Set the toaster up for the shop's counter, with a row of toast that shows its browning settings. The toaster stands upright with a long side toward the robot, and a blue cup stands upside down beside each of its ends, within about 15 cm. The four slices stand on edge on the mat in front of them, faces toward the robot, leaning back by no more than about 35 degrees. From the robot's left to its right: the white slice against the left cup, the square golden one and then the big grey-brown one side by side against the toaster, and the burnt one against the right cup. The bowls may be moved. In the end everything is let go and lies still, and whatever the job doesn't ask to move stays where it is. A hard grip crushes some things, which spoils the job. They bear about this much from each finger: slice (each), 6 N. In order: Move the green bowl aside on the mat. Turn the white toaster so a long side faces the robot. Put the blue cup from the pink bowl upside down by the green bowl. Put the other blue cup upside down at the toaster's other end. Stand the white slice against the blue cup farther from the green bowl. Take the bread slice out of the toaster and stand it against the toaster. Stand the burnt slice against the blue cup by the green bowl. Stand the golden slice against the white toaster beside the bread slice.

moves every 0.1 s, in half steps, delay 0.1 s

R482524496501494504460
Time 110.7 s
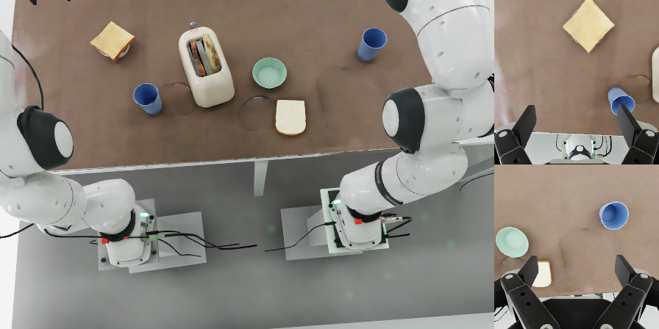C574 R572698433499600501600501497088e584653317 L363696417500600502599500512088e381655301

R463548492499486508460
R457554490501484509460
R446566485500482513464
R440568479500480513480
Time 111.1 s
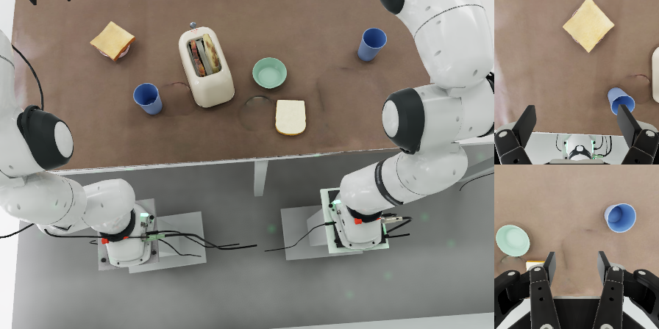C574 R568704434497600500600503502049e584653317 L363696417500600502599500512088e381655301

R435570475501476515487
R449552475502482513500
R450552472502482513500
R448552471501480515500
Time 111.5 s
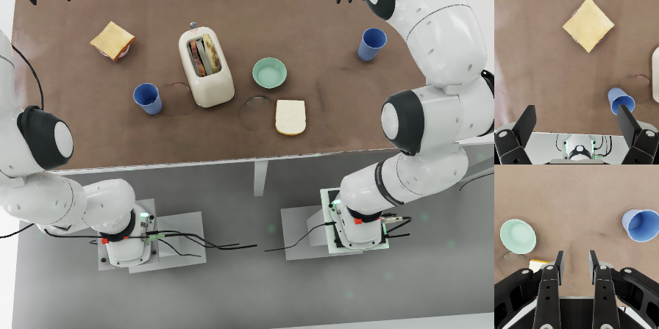C574 R560715433493600498599508512032e583653317 L363696417500600502599500512088e381655301

R440562470501478517500
R452548474502482513500
R452552474502482513500
R447556475502482513500
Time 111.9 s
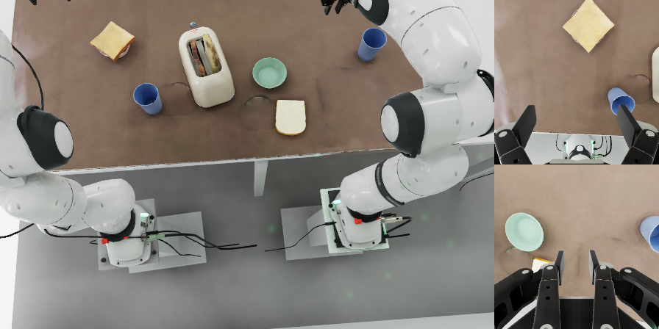C574 R553724431487599496597513521032e583652316 L363696417500600502599500512088e381655301

R441564475501478515500
R450550478500484513500
R450554480500482513500
R447558483498482514500
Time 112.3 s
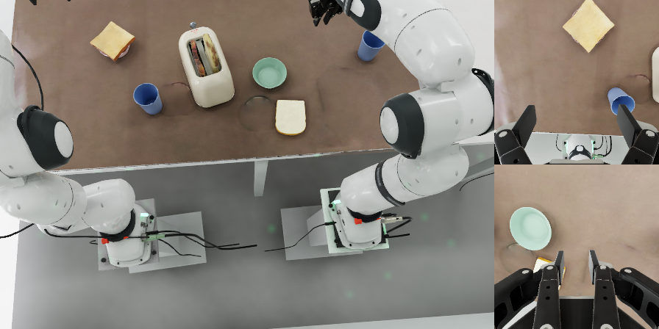C574 R547733428483598494594518530032e582653316 L363696417500600502599500512088e381655301

R442570486497478516500
R452560491498484512500
R449566494498482512500
R447570496496482513500
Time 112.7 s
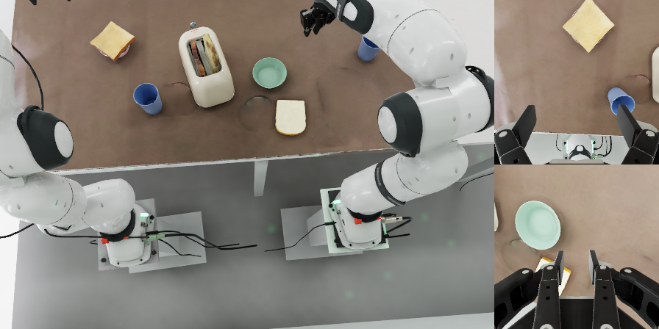C574 R540742425478597490589524538032e581653318 L363696417500600502599500512088e381655301

R439576493496478513500
R451562497496484511500
R451566497496482511500
R451566497496482511500
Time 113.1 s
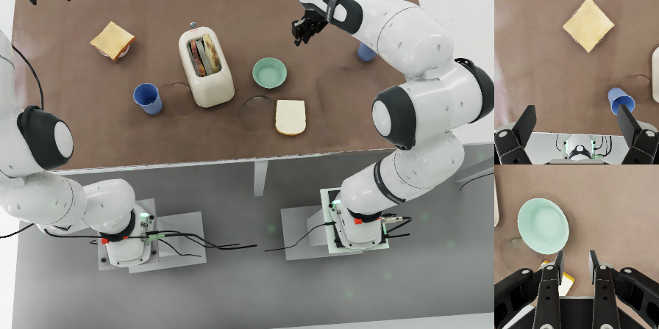C574 R534752424475596485584529545032e579654322 L363696417500600502599500512088e381655301

R451568495496482513500
R455564496496484511500
R461558498497486510500
R468548500497488510500
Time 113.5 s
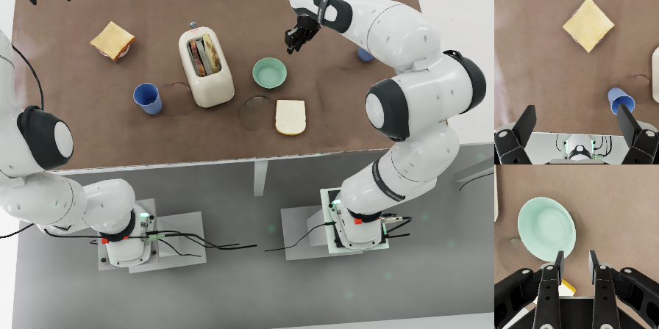C574 R528762422472594481579534552032e577656327 L363696417500600502599500512088e381655301

R472538502499490508500
R476530503499492508500
R477524505499494508500
R478522503499494508500
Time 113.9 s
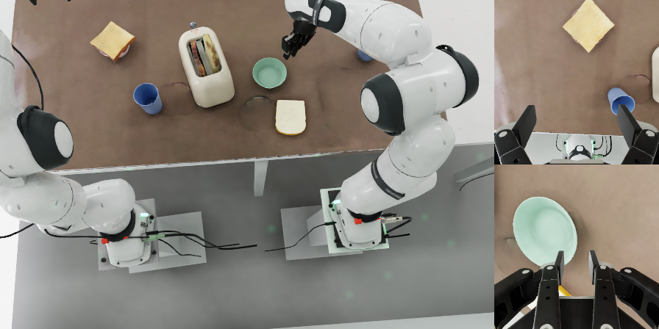C574 R526767422472593478575536555032e575657331 L363696417500600502599500512088e381655301

R479520506500496506500
R479522506500496506500
R479520506500496506500
R481516507500496506500
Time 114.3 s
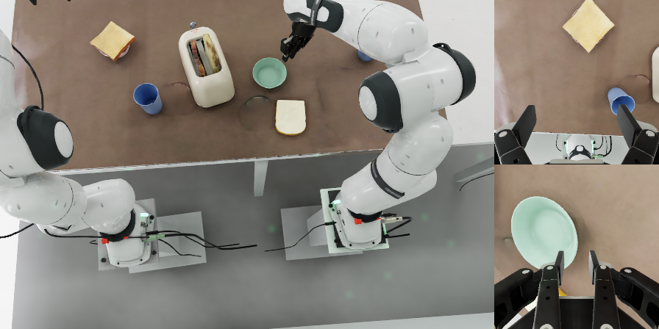C574 R525770421471593476573538557032e575658332 L363696417500600502599500512088e381655301

R483510507
R485506508
R485502508
R485500508
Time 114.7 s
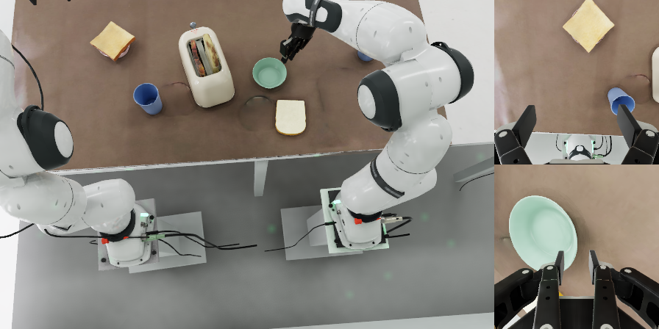C574 R525772421471592476572538557032e575659333 L363696417500600502599500512088e381655301

R487502508
R491502508
R496502507
R499500504
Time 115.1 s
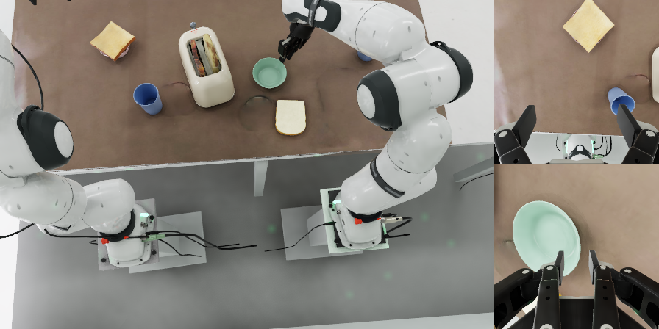C574 R523772422469592476572539558032e574659334 L363696417500600502599500512088e381655301

hold
hold
hold
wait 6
R497506495
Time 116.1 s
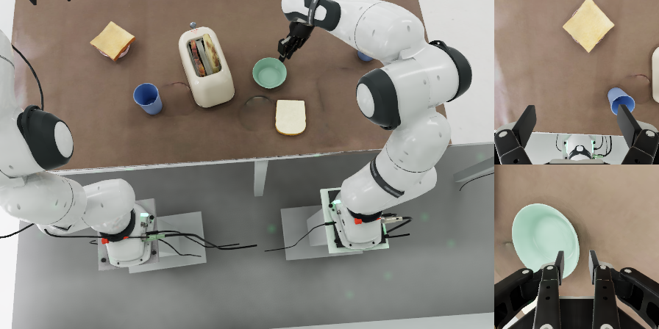C574 R523772422469592476572539558032e574659335 L363696417500600502599500512088e381655301

R496516492
R493526489
R492536487
R491540489
R493538489
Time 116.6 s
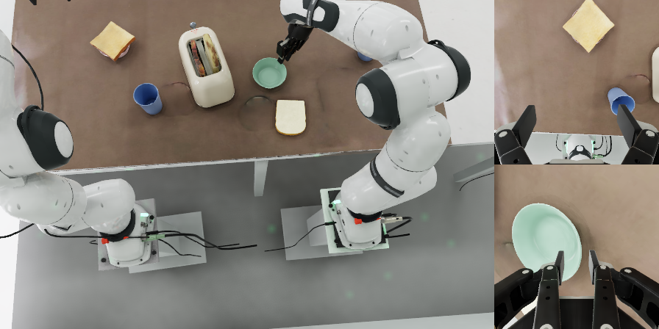C574 R522774421469592475571540558032e574659335 L363696417500600502599500512088e381655301

R492534491
R494530492
R494526492
R496522492
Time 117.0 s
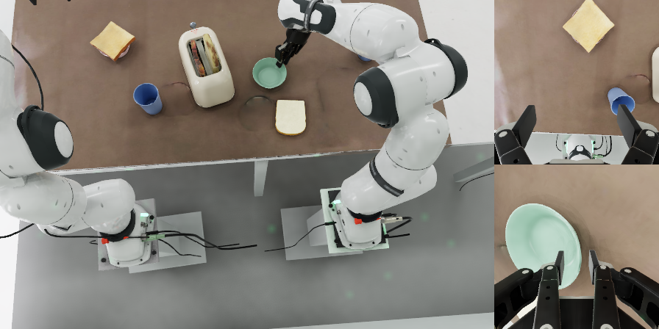C574 R521778420469592475571540557032e573660336 L363696417500600502599500512088e381655301

R496520492
R496520494
R496516494
R497514495
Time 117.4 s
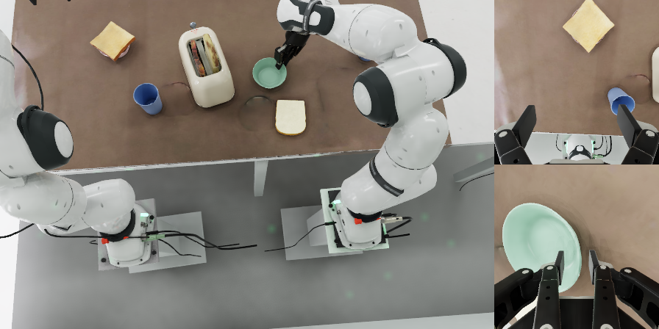C574 R520780420469592475571540557032e573660337 L363696417500600502599500512088e381655301

R497512497501502498468
R499510497501502498468
R499510497501502498470
R499510497501502498487
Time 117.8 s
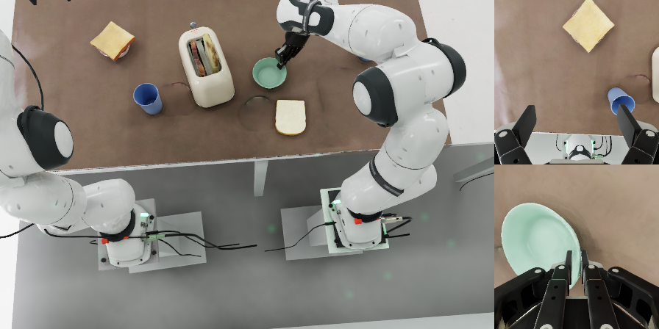C574 R520780419468592475571540557009e573660337 L363696417500600502599500512088e381655301

R499510497
R499510497
R499510497
R501510496
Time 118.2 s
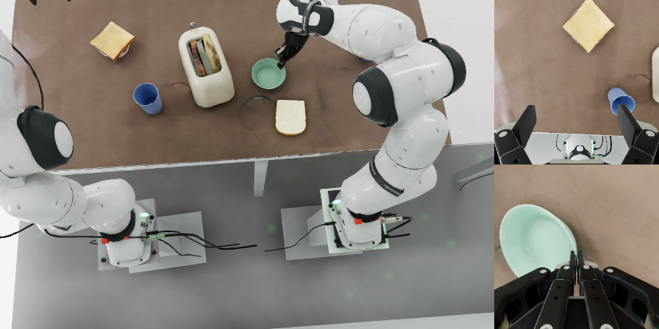C574 R520780420468592475571540557004e573660337 L363696417500600502599500512088e381655301

R503510497
R503510497
R503510497
R503510497
R503510497
R503510497
R503510497
R503510497
R503510497
R503510497
R503510497
R503510497
R503510497
R503510497
R503510497
R503510497
R503496497
R503482497
R501470523
R498458552
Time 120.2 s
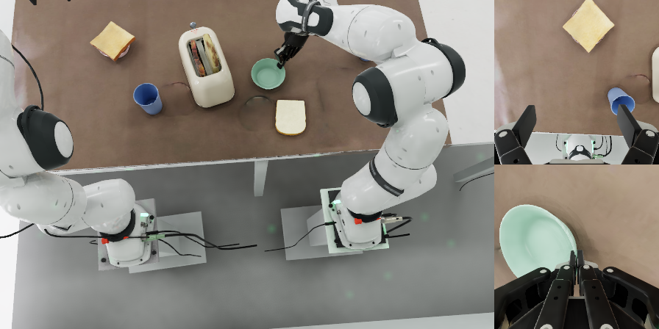C574 R519780420468592475572540557004e572661337 L363696417500600502599500512088e381655301

R498452565
R499462584
R499478596
R498490604497498495497
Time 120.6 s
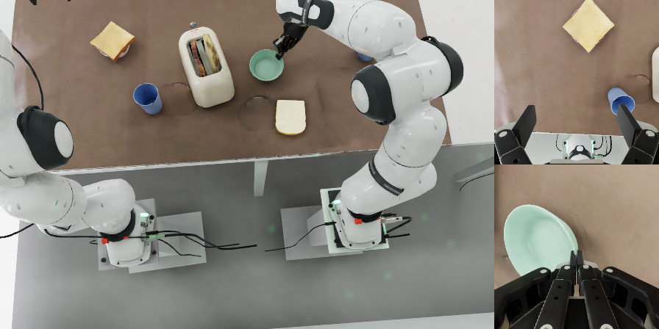C574 R518775427467592478572540557004e572662339 L363696417500600502599500512088e381655301

R502496587496496494497
R504502579496496494497
R507504569496498494497
R511502564496498494497
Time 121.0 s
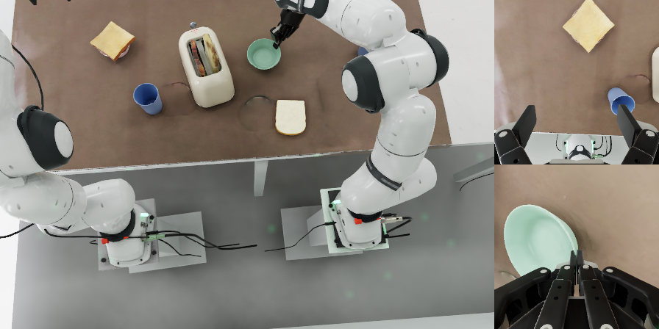C574 R515777438467592477571540557004e569668348 L363696417500600502599500512088e381655301

R513498557496498494497
R513496550496498494497
R514492540497498495497
R516496530497498495497
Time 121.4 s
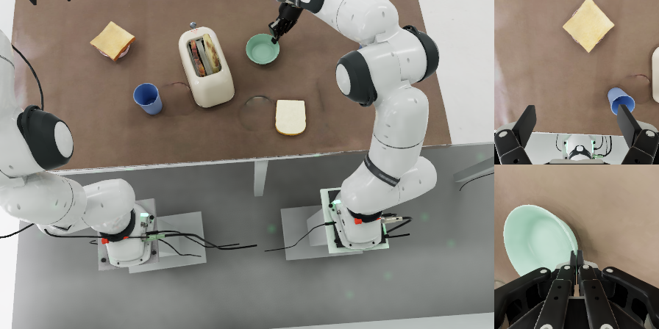C574 R514779445467591477571541557004e568673354 L363696417500600502599500512088e381655301

R519502521498498493497
R519508514498500493497
R520510515498500493497
R520514515498500493497
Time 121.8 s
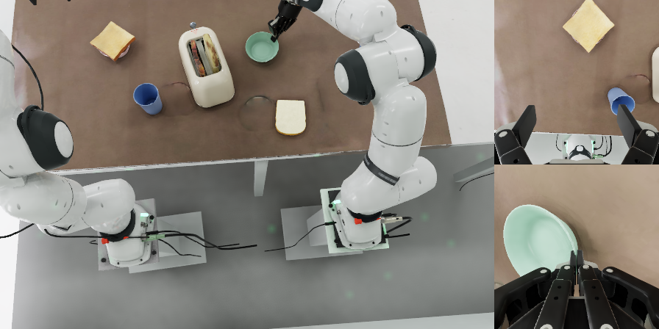C574 R514779446466591476571541557004e568674355 L363696417500600502599500512088e381655301

R519518514500498494497
R519518514500498494497
R519516512500498494497
R519516512500498494529
R519516512500498494529
R519516512500498494528
R517508512500498494514
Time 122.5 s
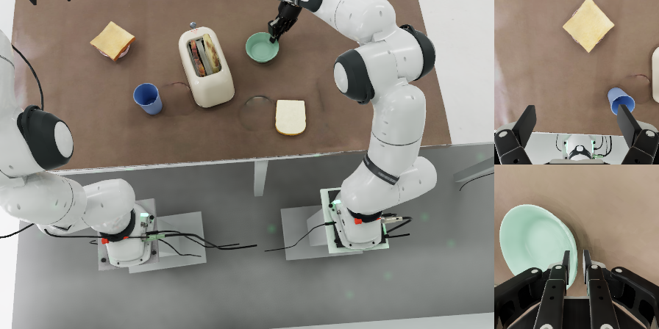C574 R515781447467591476571541557025e568675356 L363696417500600502599500512088e381655301

R513494512
R507484511
R503482505
R501486498
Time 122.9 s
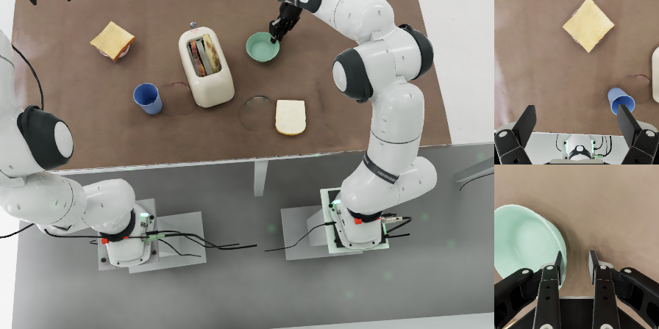C574 R517782449469592477572538558032e568676357 L363696417500600502599500512088e381655301

R500494494
R499498491
R500500494
R499500496
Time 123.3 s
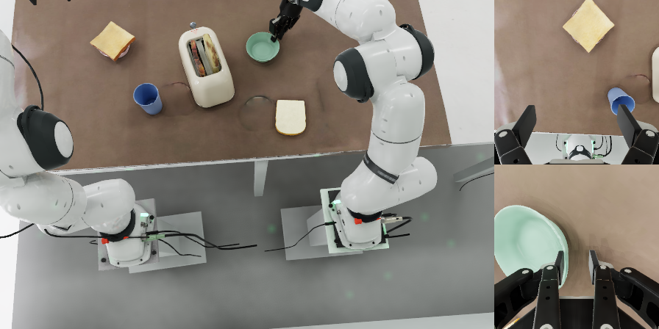C574 R517781449469592476572539558032e568676357 L363696417500600502599500512088e381655301

hold
hold
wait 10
R506488502 L521510492503510499460
R511474506 L541522484506520496460
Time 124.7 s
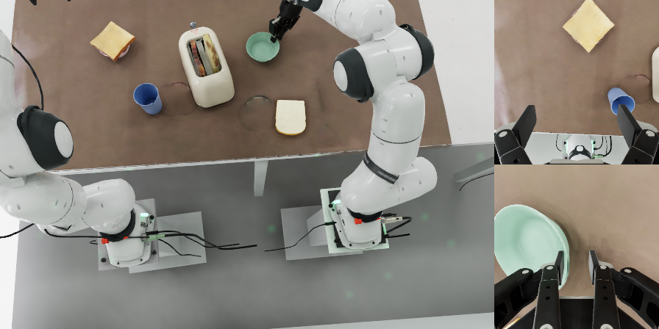C574 R516781448469592476572539557032e568676357 L363696417500600502599500512087e382654301

R510456507500504500500 L565534475510532495460
R510440509498508499500 L583542464513540492460
R507440511498510499500 L577536457513536494460
R494446504497520497500 L578536452513536492460
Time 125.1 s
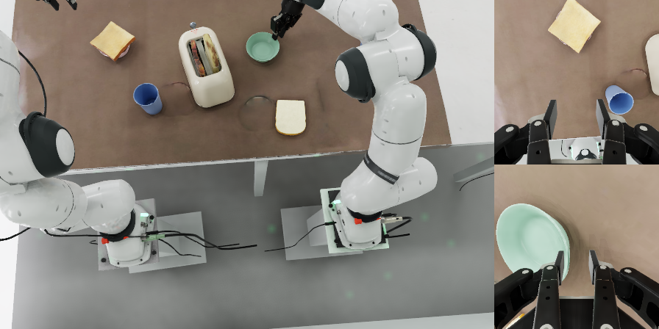C574 R518777449469592476573540555032e569675357 L371701416503600505600497497041e383654297

R481456500497528495500 L579538450513538492466
R478466497496528494500 L570536457511534491481
R469470492496532494468 L575540457511536491493
R466470489496536494468 L579544458512538489500
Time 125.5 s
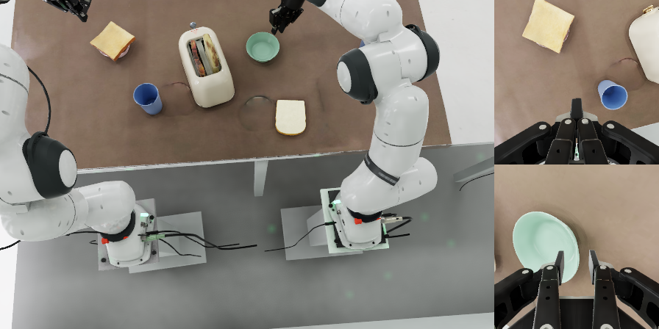C574 R516771449468592478581539544031e569674355 L381706411508599507598494479001e386653288

R468474490497532497470 L570538464512534489500
R468472490497534497488 L574540460512534489500
R468470490497538497500 L576540459512536487500
R470472490496536499500 L569536461512534489500
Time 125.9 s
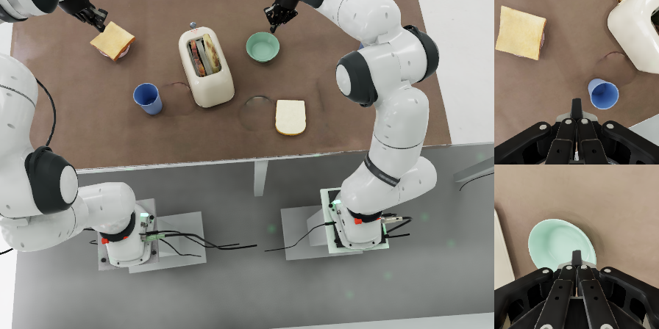C574 R512768448468593479588537529000e568672353 L391712407514599509592490462000e387653282

R466470489496538499500 L572538460510534488500
R464470488496540501500 L574540459511538487500
R465472491497536501500 L566536464511534487500
R464472488497536503500 L568540463509534486500
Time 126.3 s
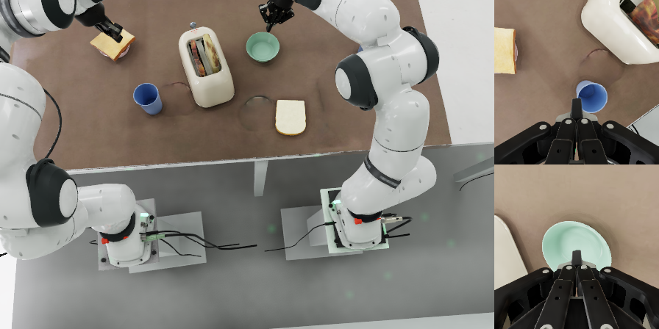C574 R508765447468593482593534511000e567670350 L402718403521597508583487446000e387654277

R462470488495540503500 L571542462509536484500
R468472490495536503500 L564536464509532486500
R466470489494538504500 L567538462509534486500
R461468490494540504500 L571540462507536483500
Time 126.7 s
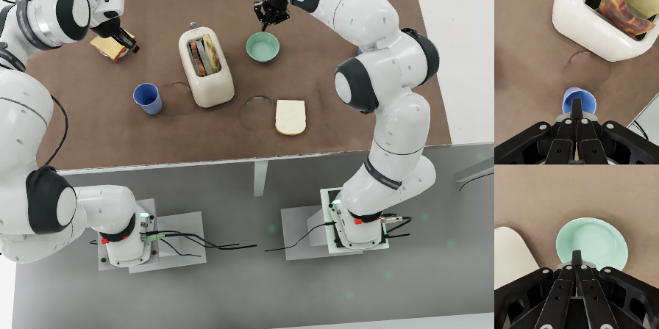C574 R504762446467593485595532494000e566669348 L412725399528596505571483432000e386654275

R465470491496536505500 L563534466507532485500
R464470488496538505500 L565538466507534483500
R462468488494540504500 L567542467505536483500
R466472489494536504500 L560540471505532485500
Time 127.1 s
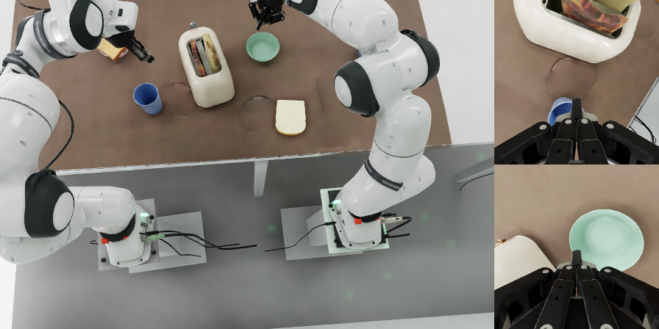C574 R499759445466593488592531476000e565667346 L421731394534594501557480420000e386654275

R464470488494538506500 L562548471503534484500
R461468490496540507500 L565554475503536484500
R467472492496536507500 L559552481501532484500
R464468488495540509500 L552558487501532484500
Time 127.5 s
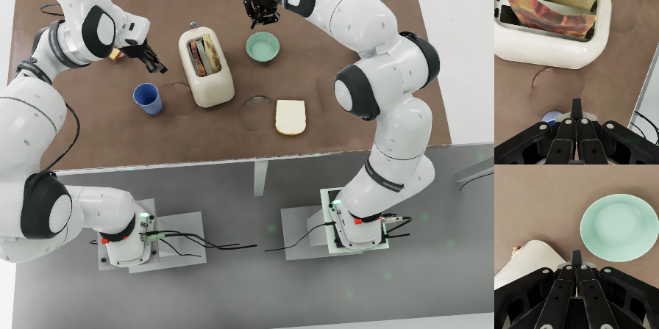C574 R494756443464593491586529458000e565666343 L430737389539592495540478411000e385654276

R458466487493544508500 L547562492499532485500
R454462485493550510500 L532546498500524487500
R451460482491554510500 L522530503501514490500
R451460482491554510500 L515512507502506492500
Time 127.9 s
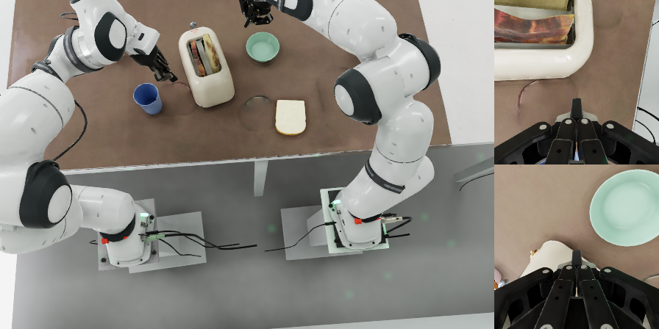C574 R489753442462592495575528439000e564665340 L435745386542590487526475407000e385653281

R451462482491554510500 L511500506502502494500
R453464483492554512500 L509496505504500495500
R457470484494550513500 L510496503504500495500
R466476487496540511500 L510498503
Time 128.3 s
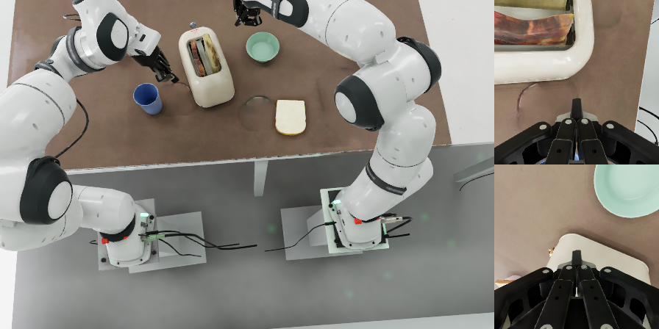C574 R481749440460592501555525421000e563663337 L436746387543589487524475406000e385653282

R473480487496534511500 L506500502
R478484491496530511500
R480486491496528511500
R480486491497526510500
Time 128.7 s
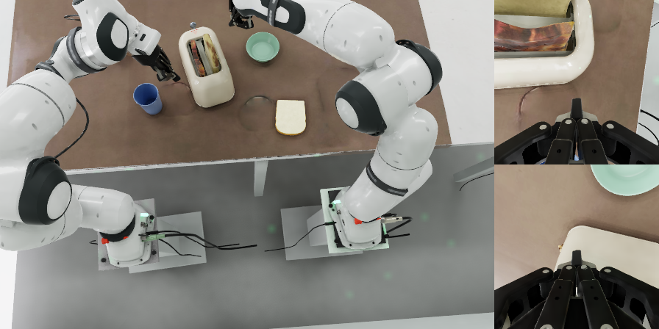C574 R477747439458591506541525412000e563662334 L437746387544589488524475406000e384653282

R483486493498522508500
R483486493499522508500
R483486495499522508500
R487488494499518508500
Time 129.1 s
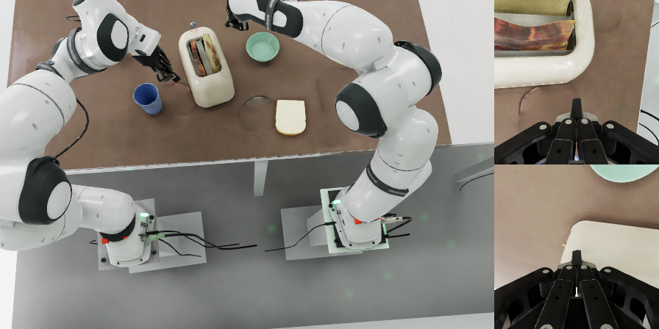C574 R474747438457590509531524408000e563661333 L437746387544589488524475406000e384653282

R493488496500512506500
R499488497500508506500
R501486498502506507500
R501486498503504505500
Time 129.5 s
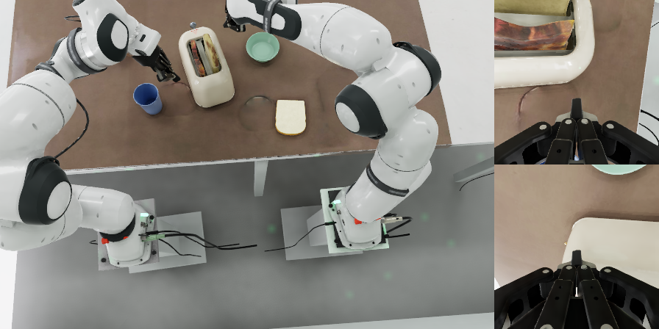C574 R473747438457590510526523406000e562661333 L437746387544589488524475406000e384653282

R499486497503504505500
R499488496
R499492496
hold
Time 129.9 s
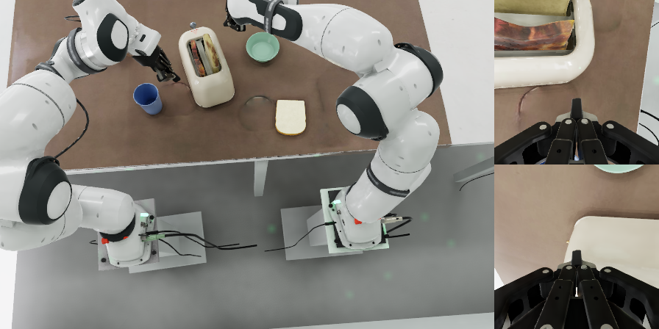C574 R473746438456589512524524406000e563661332 L437746387544589488524475406000e384653282

hold
hold
R497502503
R497502503
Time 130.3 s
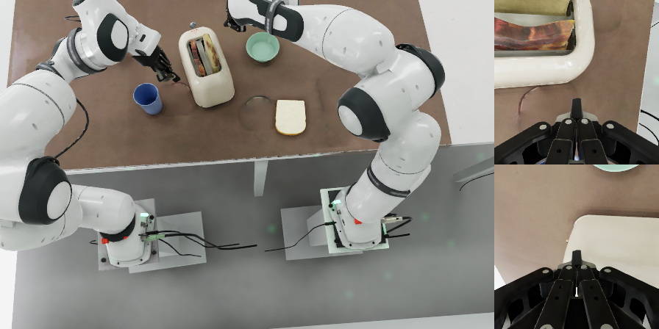C574 R473745437455589512523524406000e563660331 L437746387544589488524475406000e384653282

R497502503
R497502503
R497502503
R497502503
R497502503
R497520503 L500516500
R495540503 L502536501
R493568502500502500500 L502564501500502500500
R492592499 L506588502498504499500
R491594501 L507592504
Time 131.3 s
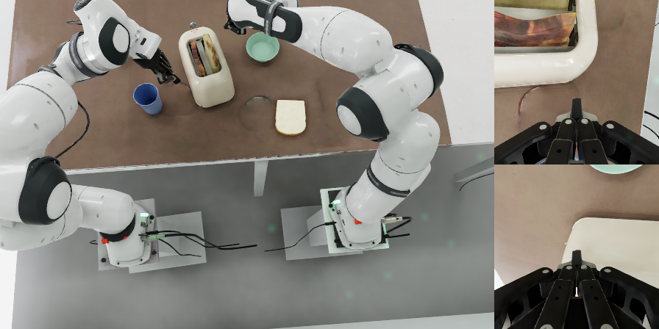C574 R473750437455588512523525406000e562661332 L436750387544589489524476406000e384653283

R490600499500504500500 L510600509496506501500
R489598501 L511604512496506501500
R489586501 L513592512496506499500
R490584499 L513592511
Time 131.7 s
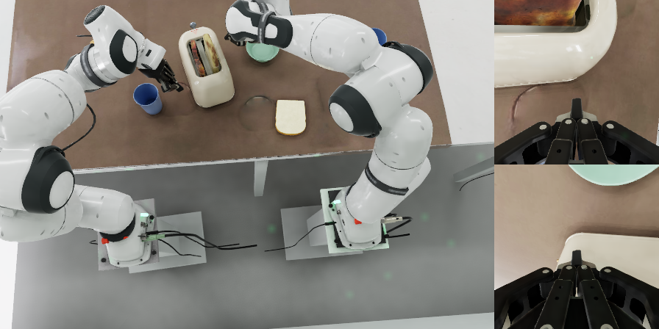C574 R473764436455589513521525405000e559663335 L436763387544589488522476405000e385653288

R487582500 L515592511
R487570500 L514580509
R489560503 L514568509
R483532501 L520538509
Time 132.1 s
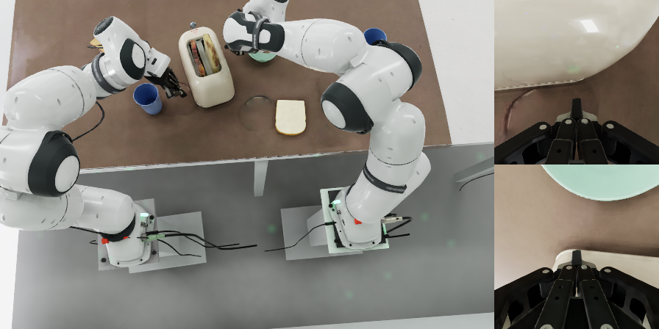C574 R472775436456589513521525405000e556666338 L437774388545589487521476405000e387654296

R477508499 L525514512
R469488498 L534496513498498499500
R464476501499496502500 L539484515498494499500
R461472504497490501500 L542480513497488501500
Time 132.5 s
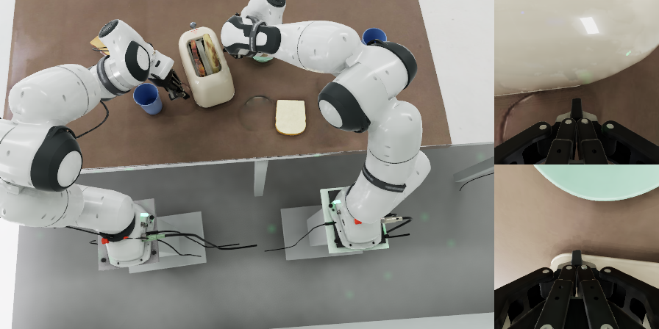C574 R470777435456589513522525406000e555667339 L439776388545589487521476405000e387654298

R459470504497486501500 L543478510497484501500
R461472504496478499500 L542476505497478501500
R456472505498474499500 L542472501498474499500
R455474504498468499500 L551470499500470500500
